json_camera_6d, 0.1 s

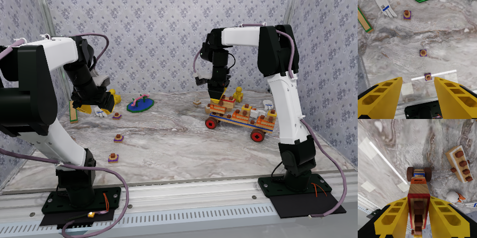R 158 -84 899, 2 88 48, 48 -43 76, 31. L -270 -29 739, 5 62 78, 99 5 -11, 59. Camera 510, 0 -87 -50
{"right": {"position": [0.158, -0.084, 0.899], "rotation": [-0.876, -0.219, 0.429, 0.481, -0.428, 0.765], "gripper": 0.031}, "left": {"position": [-0.270, -0.029, 0.739], "rotation": [0.111, -0.783, 0.611, 0.992, 0.053, -0.112], "gripper": 0.059}}

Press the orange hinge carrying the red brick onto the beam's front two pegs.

{"right": {"position": [0.158, -0.084, 0.899], "rotation": [-0.875, -0.221, 0.430, 0.483, -0.428, 0.764], "gripper": 0.000}, "left": {"position": [-0.270, -0.029, 0.739], "rotation": [0.113, -0.783, 0.612, 0.992, 0.054, -0.114], "gripper": 0.059}}
